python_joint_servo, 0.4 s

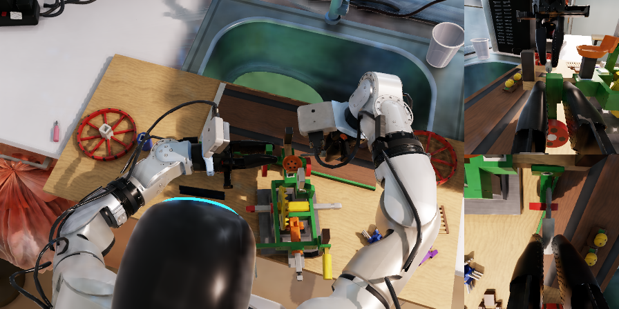R joints -86 -47 77 44 22 3 86, 349 -146 97, -7 26 -96, 98 21 -1, 10. L joints -43 32 -47 25 -52 -11 -46, 327 -43 100, 21 -98 5, -98 -21 3, 14. Camera -90 -50 860, 47 8 -88, 16 -99 0
right.servo_j([-1.495, -0.821, 1.345, 0.771, 0.380, 0.052, 1.493])
right.gripper.move(0.010)
left.servo_j([-0.756, 0.558, -0.817, 0.445, -0.907, -0.199, -0.809])
left.gripper.move(0.014)

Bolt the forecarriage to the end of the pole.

right.servo_j([-1.495, -0.811, 1.345, 0.769, 0.391, 0.067, 1.500])
right.gripper.move(0.000)
left.servo_j([-0.762, 0.558, -0.811, 0.448, -0.914, -0.184, -0.822])
left.gripper.move(0.000)
